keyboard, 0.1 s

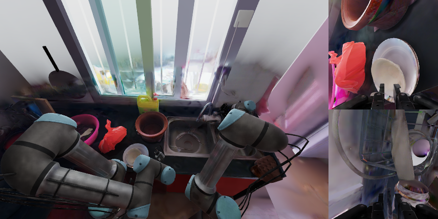R 515 854 801, -25 81 54, 13 58 -81, 22. L -142 840 357, -54 66 52, 56 74 -36, 18. Camera 1113, 1 72 70, 100 -1 0

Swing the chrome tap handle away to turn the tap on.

R> d1 L> d1 r20 s2
